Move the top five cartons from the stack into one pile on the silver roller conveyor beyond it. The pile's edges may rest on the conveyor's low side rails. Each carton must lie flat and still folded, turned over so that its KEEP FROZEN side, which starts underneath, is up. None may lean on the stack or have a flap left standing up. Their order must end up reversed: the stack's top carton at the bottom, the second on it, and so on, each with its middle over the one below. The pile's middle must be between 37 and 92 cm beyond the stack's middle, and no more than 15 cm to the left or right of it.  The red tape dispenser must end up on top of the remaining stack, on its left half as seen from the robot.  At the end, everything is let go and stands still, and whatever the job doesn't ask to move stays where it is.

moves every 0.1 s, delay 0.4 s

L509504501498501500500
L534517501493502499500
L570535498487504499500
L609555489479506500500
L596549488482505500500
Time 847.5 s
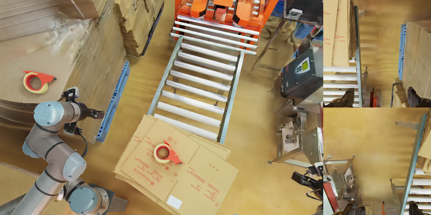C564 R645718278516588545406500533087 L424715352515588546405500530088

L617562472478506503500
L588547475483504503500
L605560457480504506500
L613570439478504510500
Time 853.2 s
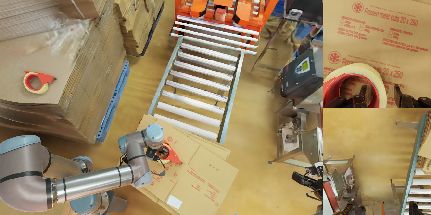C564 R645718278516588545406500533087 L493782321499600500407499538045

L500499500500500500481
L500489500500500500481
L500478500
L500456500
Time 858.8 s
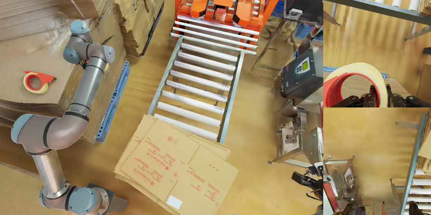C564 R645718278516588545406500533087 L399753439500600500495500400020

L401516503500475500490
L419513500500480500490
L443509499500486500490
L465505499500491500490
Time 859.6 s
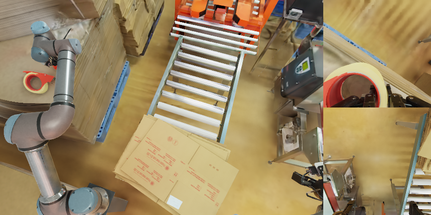C564 R645718278516588545406500533087 L352761445500600500536500407020

hold
hold
L500499500500500500540
L500499500500500500540
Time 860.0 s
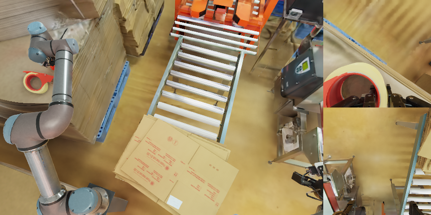C564 R645718278516588545406500533087 L350761445500600500539500408020

L500498500500500500540
L501498500500500500540
L501492500500500500540
L501486500500500500540
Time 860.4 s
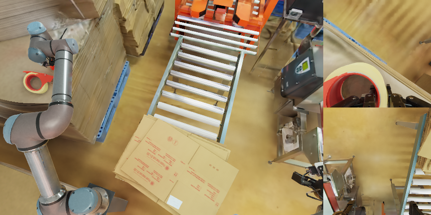C564 R645718278516588545406500533087 L350761445500600500539500408020

L501472500500501500533
L501460500500501500529
L501466500500501500528
L501475500500500500519
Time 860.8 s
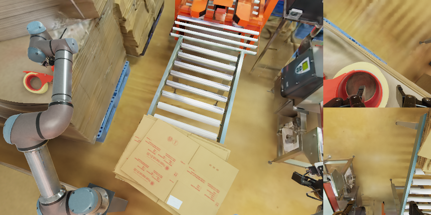C564 R645718278516588545406500533087 L350760445500600500539500408057

L501486500
L501493500
L501497500
hold
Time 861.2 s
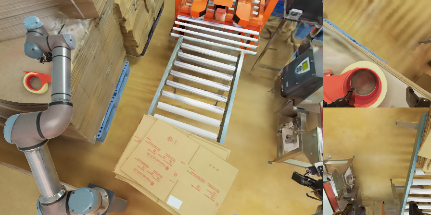C564 R645718278516588545406500533087 L350751445500600500539500408088

hold
hold
hold
L502502500500501500500
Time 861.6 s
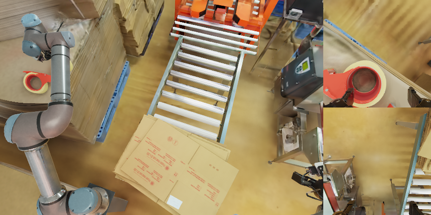C564 R645718278516588545406500533087 L350749445500600500539500408088

L505503500499503499500
L510505500499506498500
L517508500498510497500
L526512500497514496500
L534515500496518495500
L542518500495521494500
L550520499494525492500
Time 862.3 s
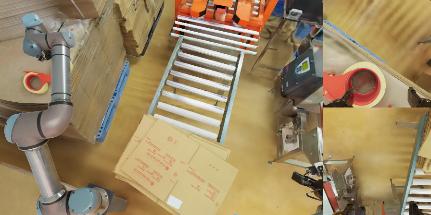C564 R645718278516588545406500533087 L352750446501600499536499407088

L557523498493529491500
L564525496493532489500
L570526494493535488500
L575527491493537486500
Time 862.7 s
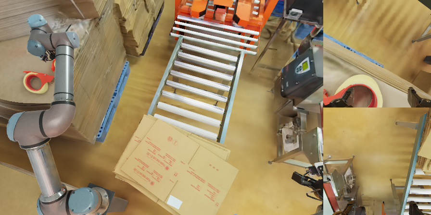C564 R645718278516588545406500533087 L360753445504600496521495402088

L580528489493540485500
L584528486493542483500
L588528483493544481500
L591528479493545479500
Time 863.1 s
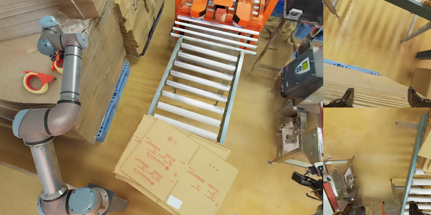C564 R645718278516588545406500533087 L376759444511599487493488401088

L594527476493546478500
L596526473493546476500
L597525469493546474500
L598524466494546473500
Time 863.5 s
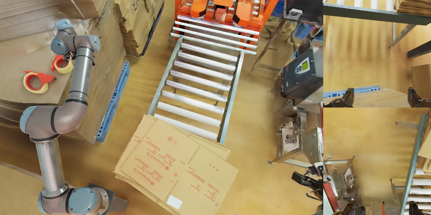C564 R645718278516588545406500533087 L396766440518595476457486411088

L598523463494545471500
L597521460494545470500
L596519457495544468500
L594518455495542467500
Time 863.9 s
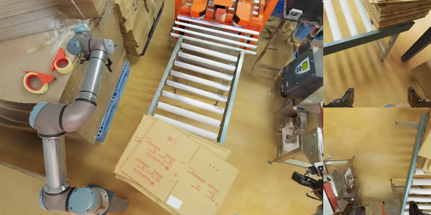C564 R645718278516588545406500533087 L419772433525589461425493435088

L592516453495541466500
L590514452495539465500
L588513450495537465500
L585511449495535464500
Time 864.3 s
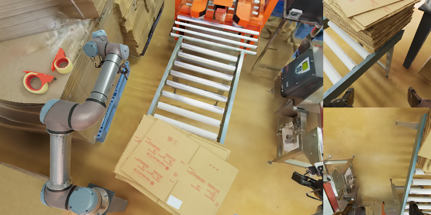C564 R645718278516588545406500533087 L443777423529579447406512467088

L582510449495533464500
L579509449495530464500
L575508449495528465500
L572507449496526465500
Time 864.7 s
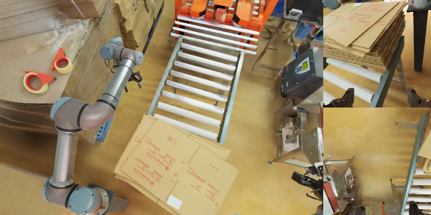C564 R645718278516588545406500533087 L464780411530568433408538497088

L568506450496523466500
L565505452496521467500
L561505453496519468500
L557504455496517470500
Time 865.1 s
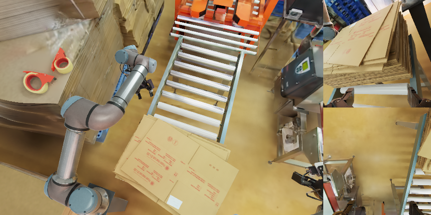C564 R645718278516588545406500533087 L483782398530555422425564516088

L552504457496515471500
L548504460497513473500
L544504463497512475500
L540504466497510477500
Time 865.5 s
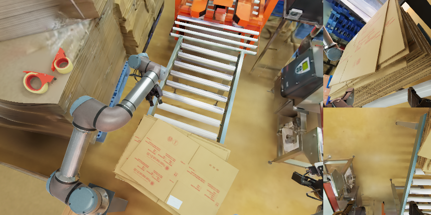C564 R645718278516588545406500533087 L496783388529545416446580524088

L535503469497509480500
L531503472498507482500
L526503476498506485500
L521503480499504487500
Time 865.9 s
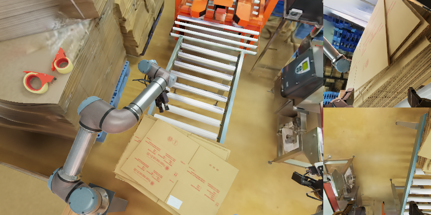C564 R645718278516588545406500533087 L509784376528534410471592526088

L517502484499503490500
L512502488499502493500
L507501492499501495500
L504501495
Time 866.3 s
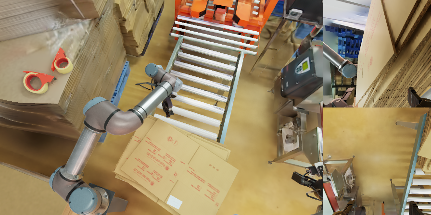C564 R645718278516588545406500533087 L516784370527528408486596525088

L502501498
hold
hold
hold
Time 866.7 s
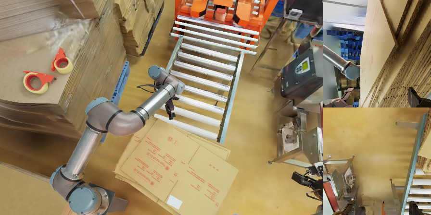C564 R645718278516588545406500533087 L519785367527526407492597525088

hold
hold
hold
L499500491
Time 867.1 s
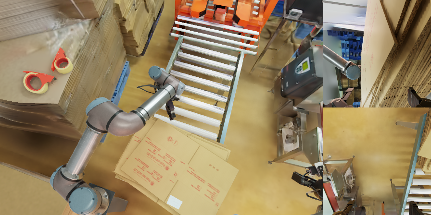C564 R645718278516588545406500533087 L519785367527525407493597524088

L496501473
L494501464
L495498468
L496498476
L497498486
L498498493
L499498497
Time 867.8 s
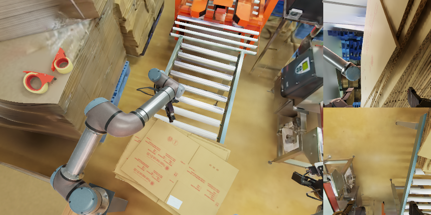C564 R645718278516588545406500533087 L518786361527525407493597524088

L500498499
L500498499
hold
L500495500
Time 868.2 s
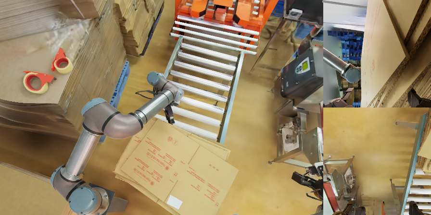C564 R645718278516588545406500533087 L518786358527525407493597524088

L500491500
L499481499
L499472498
L498459495
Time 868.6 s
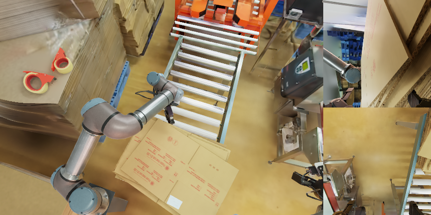C564 R645718278516588545406500533087 L517785357527525407493597524088

L497449493
L496444491
L495443490
L496451491
